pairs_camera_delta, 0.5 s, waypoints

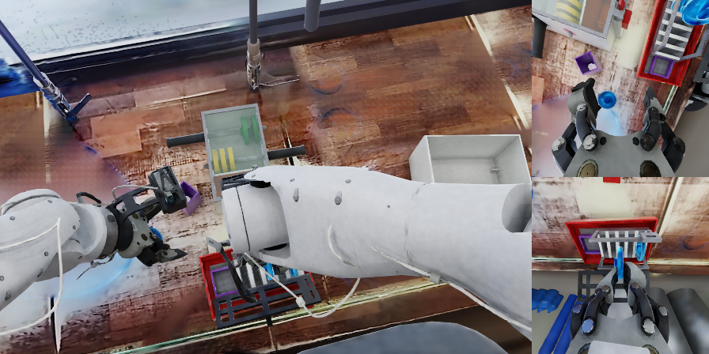R 3 136 767, -1 38 93, 97 -23 10, 8. L -166 97 804, 49 9 87, 48 80 -35, 78. Camera 898, 0 -38 -92

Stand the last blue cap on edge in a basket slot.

R: position x=+1 y=+1 z=+0 rotation rx=-0.3 ry=+0.2 rz=+0.0 grip=-8 | L: position x=-65 y=+10 z=+58 rotation rx=-9.6 ry=-17.8 rz=+4.3 grip=+1
